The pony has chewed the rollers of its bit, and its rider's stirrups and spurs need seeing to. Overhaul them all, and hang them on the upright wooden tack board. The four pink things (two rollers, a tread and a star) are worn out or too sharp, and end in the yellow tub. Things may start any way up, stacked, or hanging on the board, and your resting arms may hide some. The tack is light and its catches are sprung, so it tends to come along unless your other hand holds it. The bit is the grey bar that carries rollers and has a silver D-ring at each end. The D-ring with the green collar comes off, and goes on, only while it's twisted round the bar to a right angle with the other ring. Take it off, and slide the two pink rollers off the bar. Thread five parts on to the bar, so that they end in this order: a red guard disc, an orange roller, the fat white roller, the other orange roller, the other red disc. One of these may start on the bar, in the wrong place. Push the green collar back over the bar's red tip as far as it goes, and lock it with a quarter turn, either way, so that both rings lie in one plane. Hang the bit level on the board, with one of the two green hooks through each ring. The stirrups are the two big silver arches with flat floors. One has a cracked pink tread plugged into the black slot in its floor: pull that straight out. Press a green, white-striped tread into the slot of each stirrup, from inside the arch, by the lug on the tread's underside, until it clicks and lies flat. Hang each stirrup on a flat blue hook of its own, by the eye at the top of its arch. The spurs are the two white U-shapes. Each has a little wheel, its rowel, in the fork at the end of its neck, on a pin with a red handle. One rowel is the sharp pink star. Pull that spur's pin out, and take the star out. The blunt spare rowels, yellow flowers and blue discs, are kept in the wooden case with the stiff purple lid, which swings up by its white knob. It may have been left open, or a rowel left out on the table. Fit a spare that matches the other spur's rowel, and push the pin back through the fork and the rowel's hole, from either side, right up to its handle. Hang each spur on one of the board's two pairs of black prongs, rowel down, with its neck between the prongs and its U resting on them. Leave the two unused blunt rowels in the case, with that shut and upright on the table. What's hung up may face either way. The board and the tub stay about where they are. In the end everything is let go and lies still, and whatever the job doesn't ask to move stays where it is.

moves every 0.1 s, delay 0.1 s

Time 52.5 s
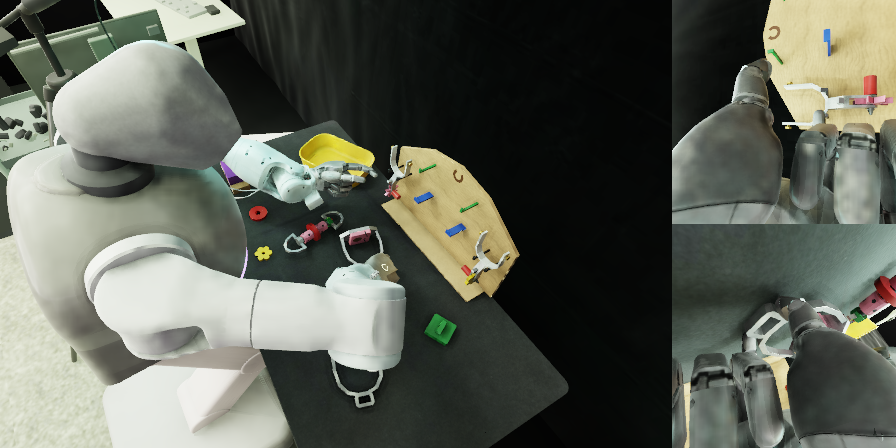C551 R524729394490590541403500475040e511628309 L522690442586495450545551573072e399656463

hold
hold
L502499496500502501500e501499500
L504497485502506501500e505497501
L507493471505512500500e510495501
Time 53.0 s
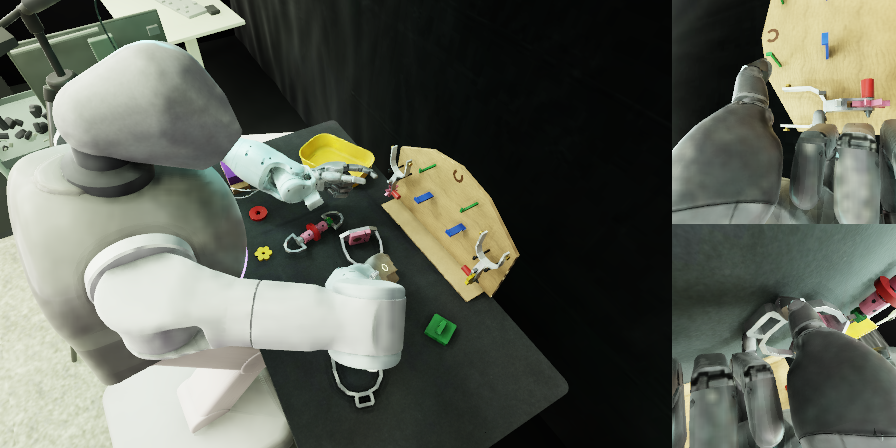C551 R524729394490590541403500475040e511628309 L522690441585496448547551572072e400656463

L509493458508518501500e514493500
L507494448511522502500e518490501
L503498442514525504500e521487501
L499504441519527505500e522485500
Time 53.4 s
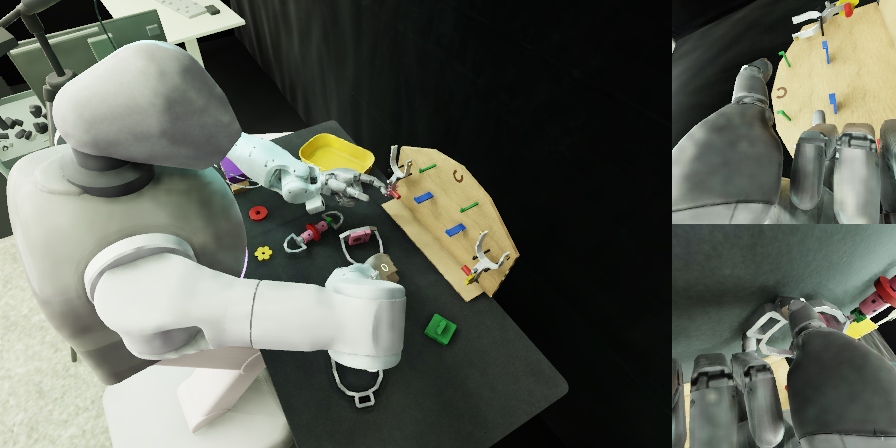C551 R524729394490590541403500475040e511628309 L525688424570505428563544564072e405653463

L493511445524527506500e524482500
L488518454528526508500e524479500
L485524468532525508500e523477499
L484528484535523508500e522476498
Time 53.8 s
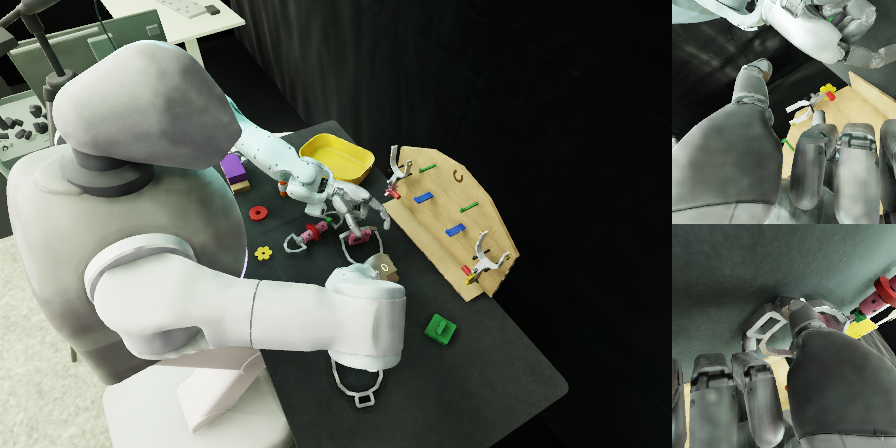C551 R524729394490590541403500475040e511628309 L521694399529546416584530545072e416644463

L486529501538520507500e521475497
L490526516539516505500e519474496
L494519528538512503500e516475496
L499511535536510501500e514477496
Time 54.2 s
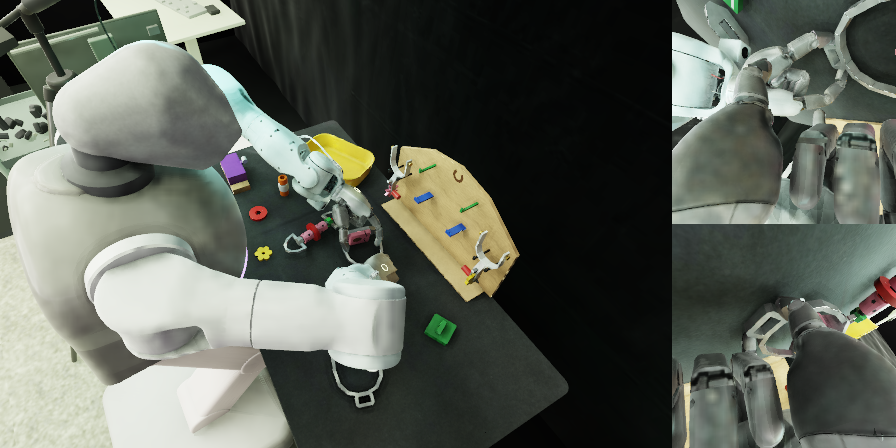C551 R524729394490590541403500475040e511628309 L515707402502588453593516533072e425633461

L503504536532507500500e512480496
L505499533526505499500e509483496
L505497525519504499500e506488497
L503497515511502499500e504493498
